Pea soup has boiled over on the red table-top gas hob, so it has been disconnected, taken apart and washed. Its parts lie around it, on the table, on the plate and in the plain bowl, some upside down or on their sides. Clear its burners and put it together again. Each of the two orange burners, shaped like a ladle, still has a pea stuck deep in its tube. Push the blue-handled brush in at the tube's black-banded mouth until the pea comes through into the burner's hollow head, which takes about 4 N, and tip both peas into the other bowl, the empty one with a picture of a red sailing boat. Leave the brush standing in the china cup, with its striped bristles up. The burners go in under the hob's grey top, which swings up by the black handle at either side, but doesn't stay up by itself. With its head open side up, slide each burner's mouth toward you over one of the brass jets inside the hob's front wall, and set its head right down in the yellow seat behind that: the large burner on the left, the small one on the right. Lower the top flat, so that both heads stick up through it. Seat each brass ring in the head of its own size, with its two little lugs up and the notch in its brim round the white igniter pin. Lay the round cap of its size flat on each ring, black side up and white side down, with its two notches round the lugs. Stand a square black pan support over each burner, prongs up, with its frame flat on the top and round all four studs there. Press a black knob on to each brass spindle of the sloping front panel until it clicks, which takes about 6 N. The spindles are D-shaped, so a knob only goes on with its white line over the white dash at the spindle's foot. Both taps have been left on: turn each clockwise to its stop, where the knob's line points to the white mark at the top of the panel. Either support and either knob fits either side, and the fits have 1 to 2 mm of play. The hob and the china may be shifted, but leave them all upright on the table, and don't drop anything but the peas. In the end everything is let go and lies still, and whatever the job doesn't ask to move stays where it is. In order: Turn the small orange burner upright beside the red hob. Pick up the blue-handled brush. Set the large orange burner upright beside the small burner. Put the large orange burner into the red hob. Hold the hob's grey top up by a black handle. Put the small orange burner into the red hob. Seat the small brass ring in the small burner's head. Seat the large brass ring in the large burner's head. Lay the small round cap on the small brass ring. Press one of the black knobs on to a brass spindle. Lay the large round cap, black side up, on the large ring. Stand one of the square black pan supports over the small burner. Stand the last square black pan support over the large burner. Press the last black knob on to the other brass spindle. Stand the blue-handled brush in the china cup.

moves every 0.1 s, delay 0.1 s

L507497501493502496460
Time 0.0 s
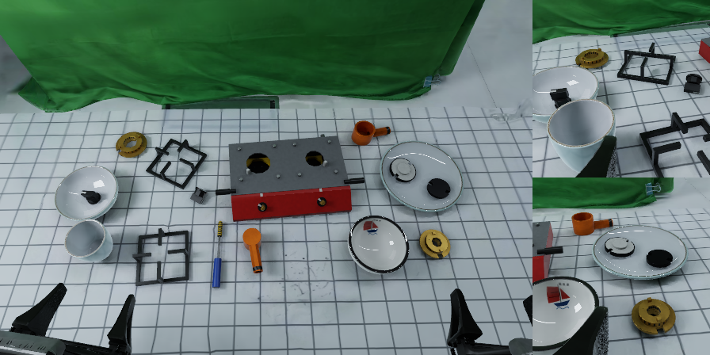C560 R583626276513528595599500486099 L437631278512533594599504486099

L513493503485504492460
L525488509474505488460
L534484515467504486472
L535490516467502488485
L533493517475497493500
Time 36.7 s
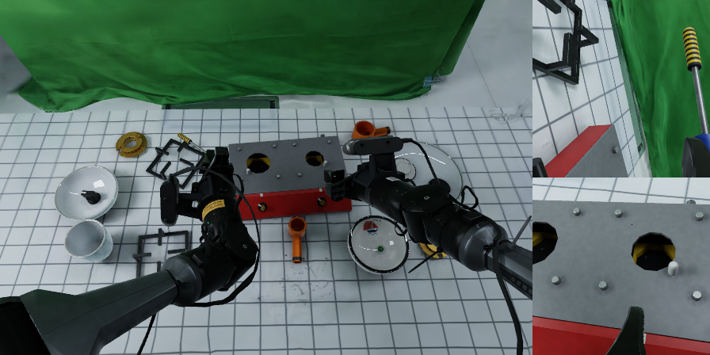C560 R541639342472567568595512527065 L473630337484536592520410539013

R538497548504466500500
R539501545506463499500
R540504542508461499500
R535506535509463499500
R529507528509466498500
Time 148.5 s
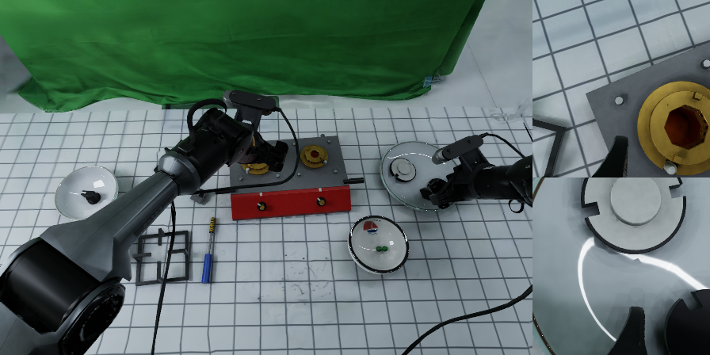C560 R592662340487588545591492542064 L494644348512590543595502470087

hold
R501500501500500500460
R501500501500500500460
R501500501500500500460
R501500501500500500460
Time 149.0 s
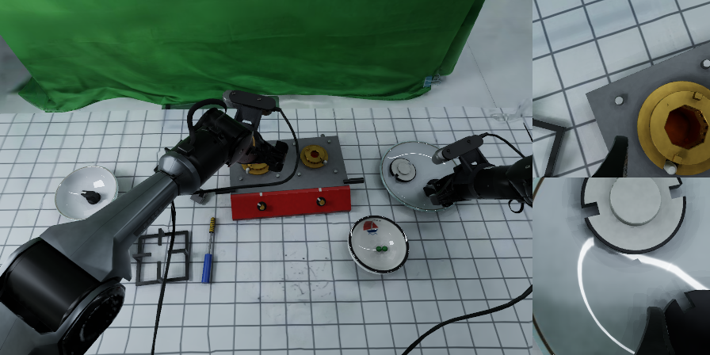C560 R592662340487588545591492542046 L494644348512590543595502470087

R500500501500500500460
R500500501500500500460
hold
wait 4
R499485500 L482503504499505506460
R498470500 L464505508499510512460
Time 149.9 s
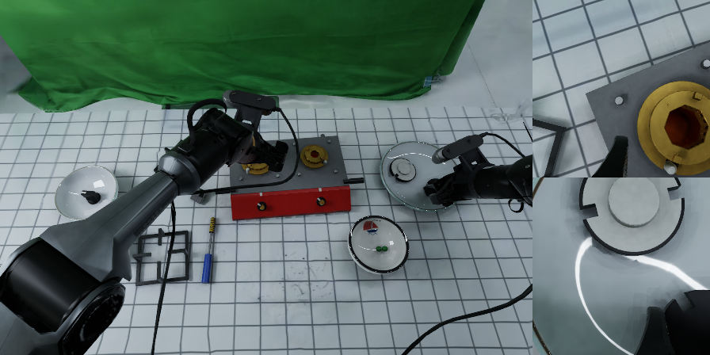C560 R592662340487588546591492541046 L494644348512590543595503468072

R481463509499500500490 L441508509497517519465
R463461517499499501490 L427510508495521524485
R443468524498499501490 L421509503493525525495
R432475526497500502490 L421506499492527524500
R427480524497502502490 L422505493490529521500
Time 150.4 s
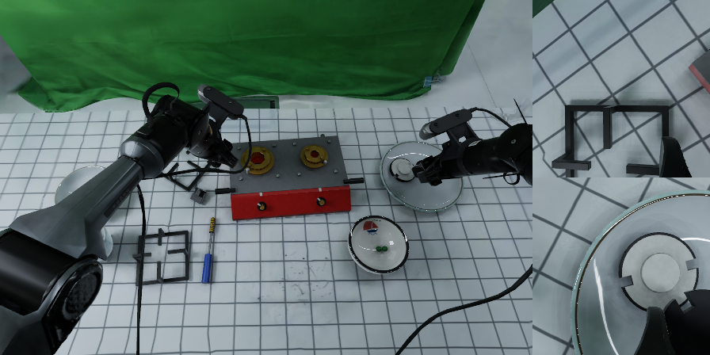C560 R576649349486589544591494542046 L465648351497594535577525441038

R427485520497503501490 L422505489488530520500
R426485515498504501490 L423505483486531518500
R426483512500505501490 L424504479485532516500
R426482508501506501490 L426503473484533513500
R427481505502506501490 L427502469484535511500
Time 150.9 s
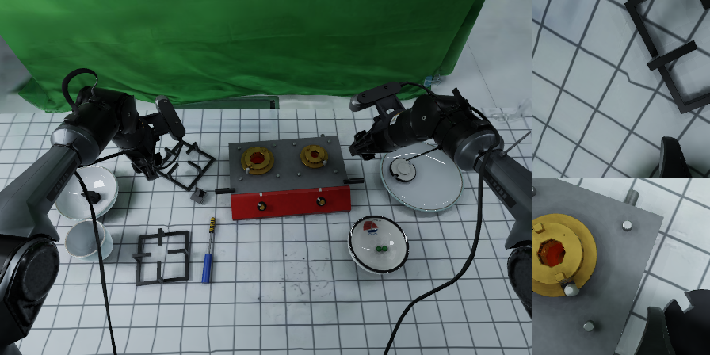C560 R544644356486589542592496538046 L433651345487597521537525410038

R439491501503506501490 L433502466484534508500
R451501499503505501490 L438501464484534506500
R473514500502504501490 L452500468487528503500
R489521503502503501490 L465499472489522501500
R498513505503501500490 L482499482493512500500
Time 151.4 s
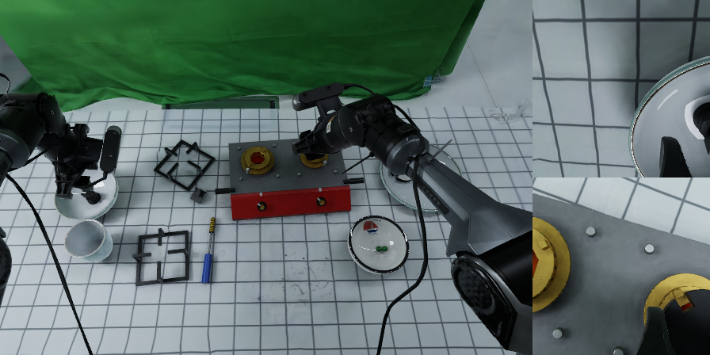C560 R525647356487589544594497533046 L408652334486599510494509401038

R500505503 L494498490496506499500
R500498502 L500498494
R501496502 L502498495
R501496501 L502498495
R501496501 L501498495
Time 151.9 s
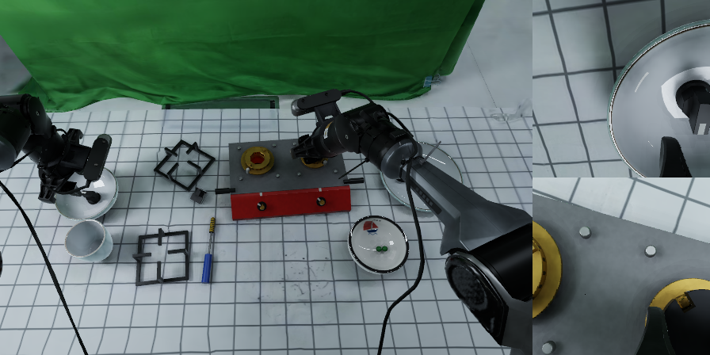C560 R526650356488589545594496533046 L406652332487599508489507401038

R500496501 L501498496
R500495501 L501499498
R500495500
R500496500
R500498500
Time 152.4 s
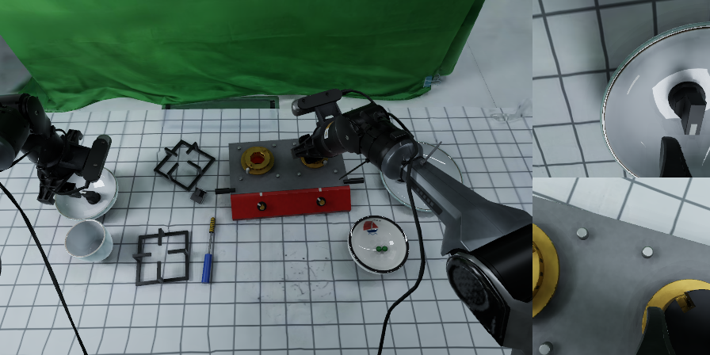C560 R526649356488588546594496533046 L407652331488599507489506401038

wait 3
R500501500
R500502499
R500503499
R500503500
R500503501
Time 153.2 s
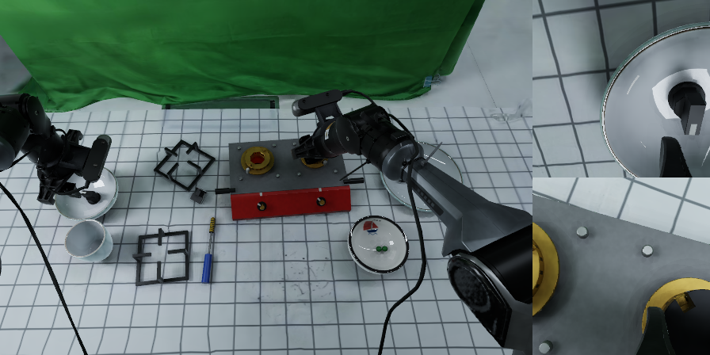C560 R526649356488588546594496533046 L407652331488599507489506401038

R500504501
R500504500
R500503500
R500503500
R500503500
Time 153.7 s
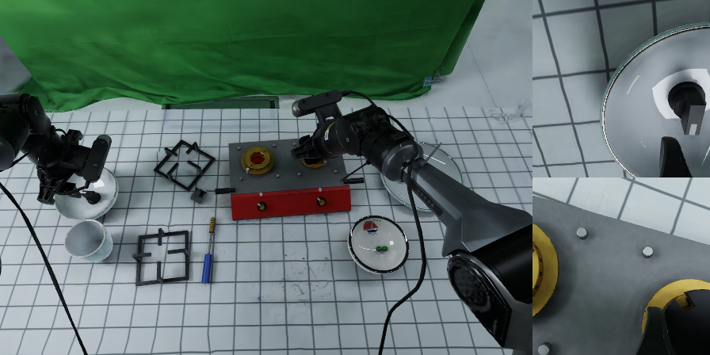C560 R526650356488588546594496533046 L407652331488599507489506401038

R500503500
R500503501
R500504501
R499505501
R499504501
R500503501
R500502501
R500502501
R499502501
hold
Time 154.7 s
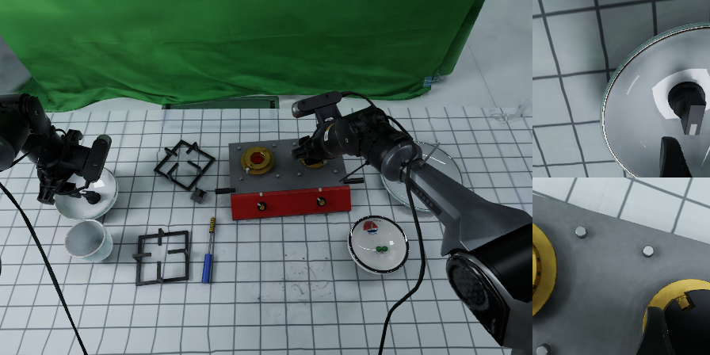C560 R526651356488588546594496533046 L407652331488599507489506401038

hold
hold
hold
R500500500500500500515
R500500500500500500515
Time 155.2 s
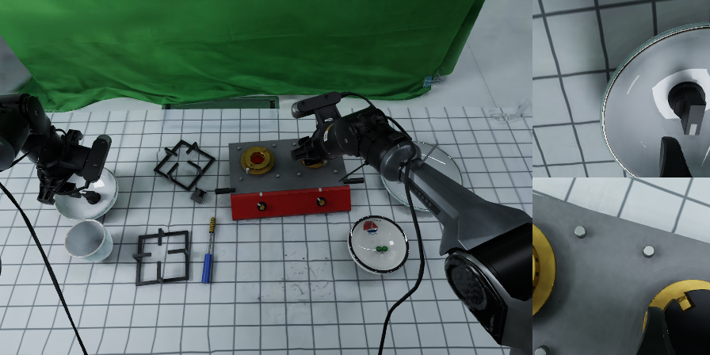C560 R526651357488588546594496533047 L407652331488599507489506401038

R500499499500500500512
R501497499
R503486494
R504474489
R505467486
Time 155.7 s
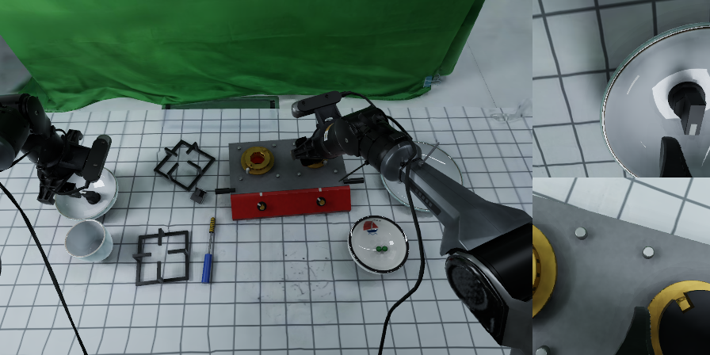C560 R526648356488588547594496533059 L407652331488599507489506401038

R506466483
R506480486
R504491490
R503499493
R502501493497500499500
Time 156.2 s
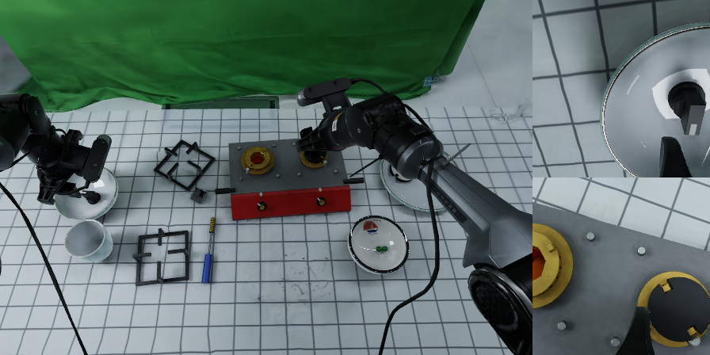C560 R527639354487587548594496533059 L407652331488599507489506401038

R502500494
R502500494
R501499496
R501499497
hold
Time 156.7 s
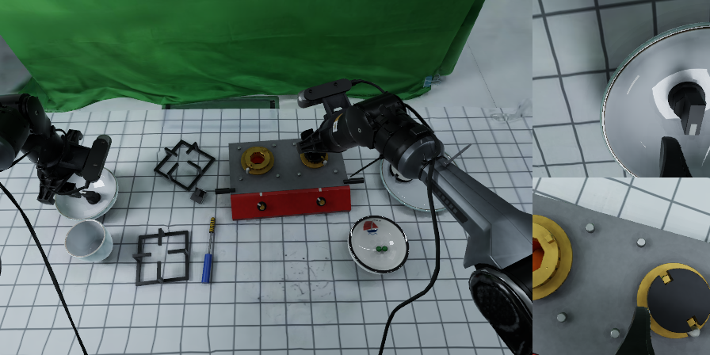C560 R527639353488588546594496533059 L407652331488599507489506401038

hold
hold
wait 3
L499513500500501503500
L498525501499503506500
L497531501499503506500
